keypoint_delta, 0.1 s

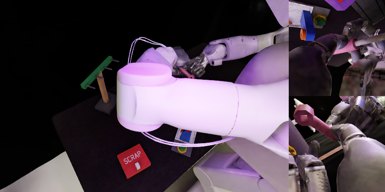R 215 524 631, -42 -26 -87, 46 -89 4, 29, tips -57 -75 197, -50 -109 196, -28 -77 100, -9 -79 93, 10 -87 83. L 178 507 618, 17 88 45, 62 -45 64, 13, tips -45 85 193, -46 107 194, -23 75 103, -3 77 97, 16 85 87. Camera 703, 0 75 66, 100 1 0

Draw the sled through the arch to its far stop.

R496502493497502499503495500t500500500i500501500l500500500 L500500500492507491508495509t500500500i500500500l500500500
